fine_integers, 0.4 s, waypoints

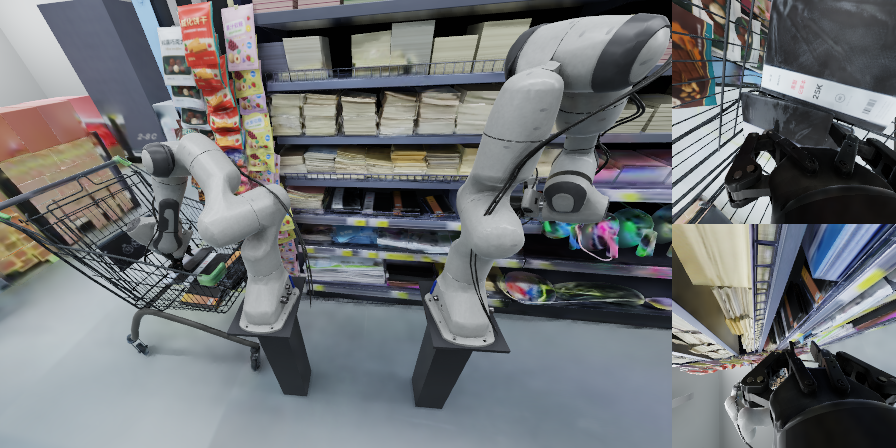R 322 -434 165, 62 70 -35, -23 -26 -94, 35. L 270 860 -148, 31 -9 -95, -95 -10 -30, 86. Camera -526 -7 689, 80 11 -58, 10 -99 -6
32245,-43442,16502,-18313,6903,-4775,3498,26959,85991,-14805,-21793,20053,-4441,8618

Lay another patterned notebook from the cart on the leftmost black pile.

32257,-43454,16506,-18311,6900,-4783,3511,26960,85762,-15195,-21562,20050,-4308,8606
